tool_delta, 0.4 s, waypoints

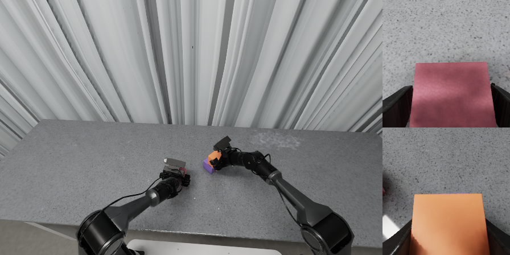R 120 664 439, -45 75 49, 75 2 66, 56. L -66 743 399, 17 73 66, 97 1 -26, 80. Camera 780, 0 71 70, 100 0 0

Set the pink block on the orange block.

R515501521499502498485 L501500499498501499462
